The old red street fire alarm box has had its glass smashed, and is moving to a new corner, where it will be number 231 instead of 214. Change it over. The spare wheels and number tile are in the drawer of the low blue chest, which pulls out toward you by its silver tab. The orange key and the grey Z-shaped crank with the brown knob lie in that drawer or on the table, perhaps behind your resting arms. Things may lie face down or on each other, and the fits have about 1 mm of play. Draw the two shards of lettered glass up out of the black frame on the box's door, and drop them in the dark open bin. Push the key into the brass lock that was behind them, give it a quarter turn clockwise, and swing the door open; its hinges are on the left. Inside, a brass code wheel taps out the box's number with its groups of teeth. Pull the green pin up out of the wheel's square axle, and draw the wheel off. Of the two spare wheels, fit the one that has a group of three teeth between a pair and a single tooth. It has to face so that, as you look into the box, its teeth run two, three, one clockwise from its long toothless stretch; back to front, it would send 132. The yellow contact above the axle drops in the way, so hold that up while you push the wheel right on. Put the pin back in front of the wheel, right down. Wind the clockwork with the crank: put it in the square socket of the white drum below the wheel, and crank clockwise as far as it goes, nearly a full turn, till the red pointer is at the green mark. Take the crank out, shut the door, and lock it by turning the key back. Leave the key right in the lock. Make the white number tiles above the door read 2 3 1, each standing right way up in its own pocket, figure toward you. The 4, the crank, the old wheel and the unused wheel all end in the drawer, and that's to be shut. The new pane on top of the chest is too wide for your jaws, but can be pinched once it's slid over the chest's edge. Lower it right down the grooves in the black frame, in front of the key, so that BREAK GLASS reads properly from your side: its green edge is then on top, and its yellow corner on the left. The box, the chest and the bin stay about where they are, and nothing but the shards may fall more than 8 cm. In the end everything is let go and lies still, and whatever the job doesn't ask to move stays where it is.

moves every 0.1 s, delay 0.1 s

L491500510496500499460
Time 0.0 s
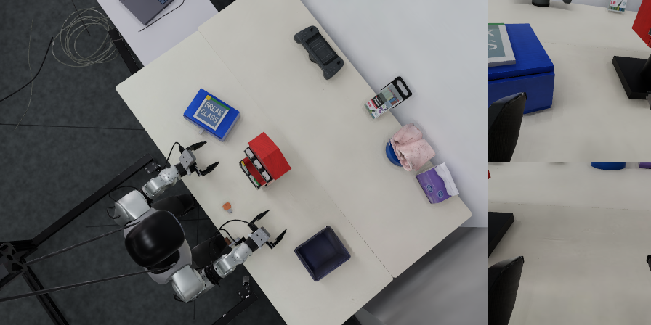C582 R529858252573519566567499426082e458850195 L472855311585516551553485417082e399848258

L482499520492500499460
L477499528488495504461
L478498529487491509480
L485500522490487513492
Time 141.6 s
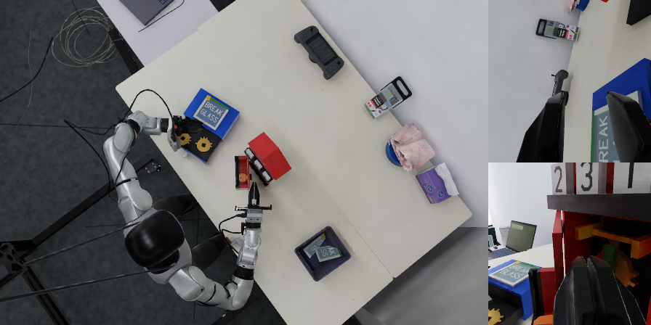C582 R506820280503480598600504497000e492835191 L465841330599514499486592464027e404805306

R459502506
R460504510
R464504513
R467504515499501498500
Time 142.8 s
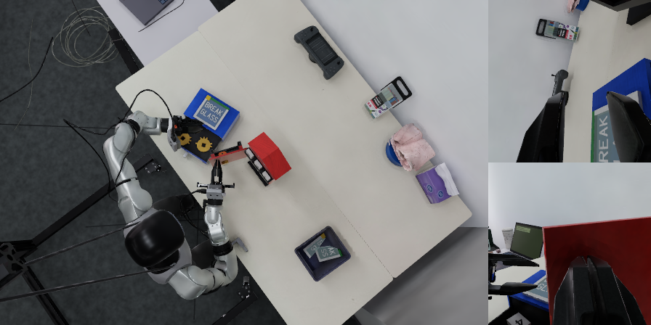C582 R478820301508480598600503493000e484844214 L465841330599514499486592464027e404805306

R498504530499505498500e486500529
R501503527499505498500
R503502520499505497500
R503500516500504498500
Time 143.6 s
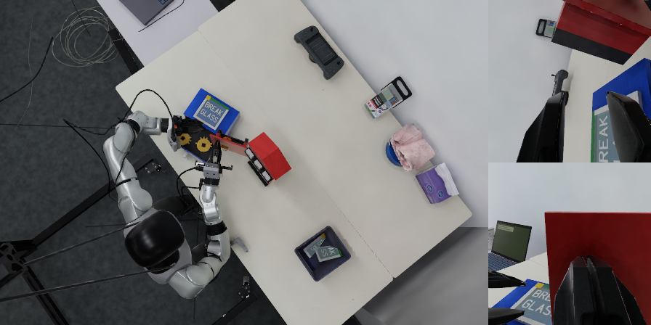C582 R479822315516482597599502484000e479842227 L465841330599514499486592464027e404805306

R500497506501503498500
R500496508501503498500
R500496508501504498500
R501496507501504498500
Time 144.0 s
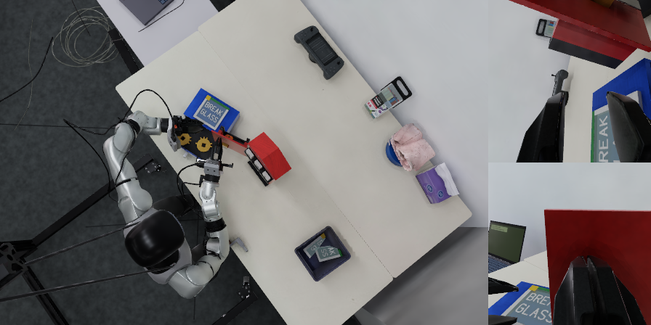C582 R480822317520482596598502480000e478841229 L465841330599514499486592464027e404805306

R499496504501503498500
R498497502
R497496500
R496496500
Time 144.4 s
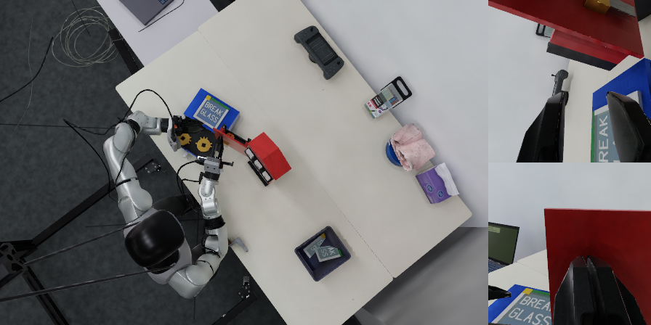C582 R481822318522482596597502477000e478841230 L465841330599514499486592464027e404805306

R496496500
R496496500
R496496500
R496497500
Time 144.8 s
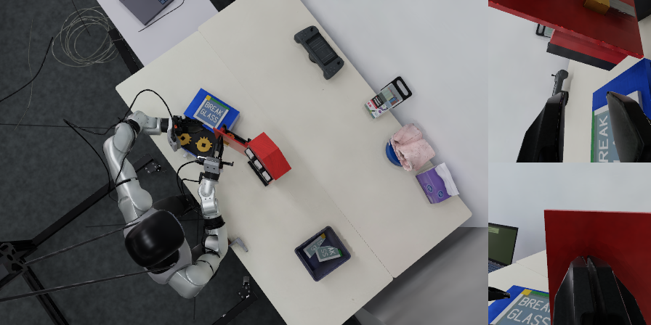C582 R480822318523481596597501477000e477841230 L465841330599514499486592464027e404805306

R498498500
hold
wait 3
R497500495500500500526
R493500490500500500526
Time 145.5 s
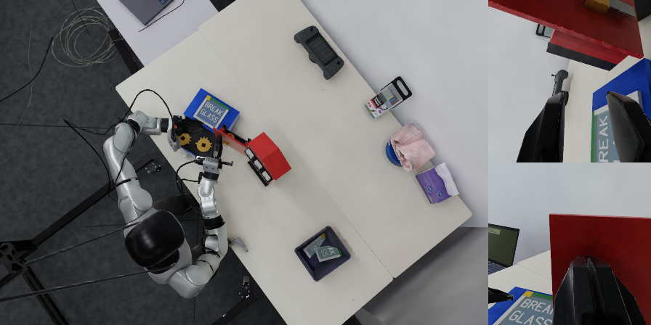C582 R479821318522481596597500478008e477841230 L465841330599514499486592464027e404805306

R504502484498506501517
R518505481496513502500
R527506479495517503500
R531506477495519503500
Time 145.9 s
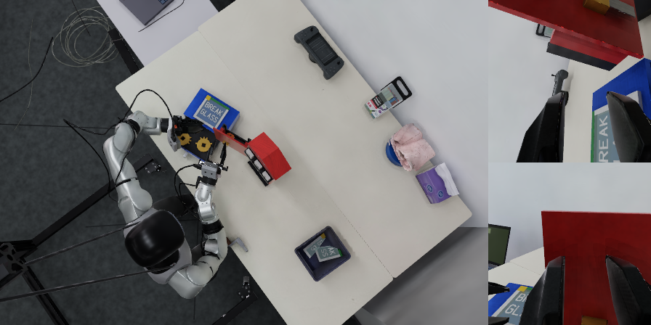C582 R483822312533484593594502467025e477843227 L465841330599514499486592464027e404805306

R533507476495520503500
R533507476495521503500
R533507476495521503500
R532507476494520503500
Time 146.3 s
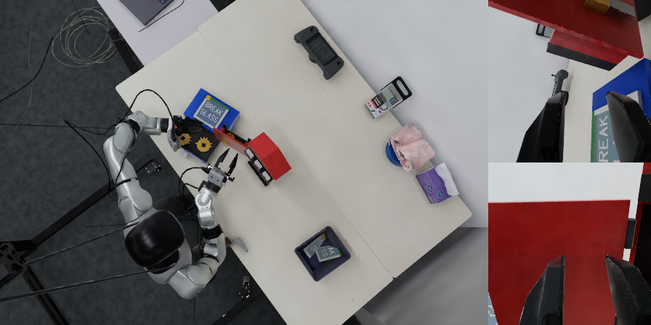C582 R494824304555491583583502445025e476844225 L465841330599514499486592464027e404805306

R521505484496513502500
R518505485497512502500
R518506486497512502500
R518506485496512503500
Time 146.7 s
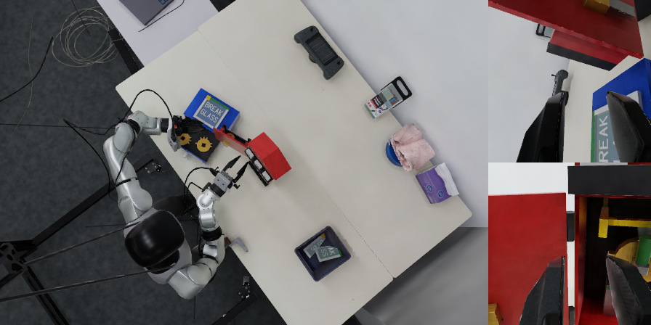C582 R501825298568495573573502432025e475845225 L465841330599514499486592464027e404805306

R513504489497508502500
R511504491498507502500
R510505492498506501500
R509505493498506501500
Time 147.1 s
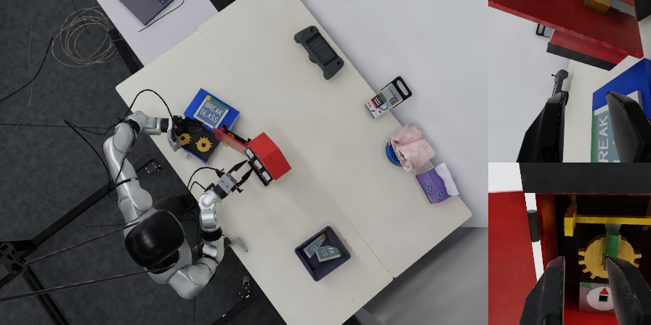C582 R505825295574497567567502426025e474845225 L465841330599514499486592464027e404805306

R508505493497505501500
R508505493497505501500
R508505494498505501500
R507504494499505501500
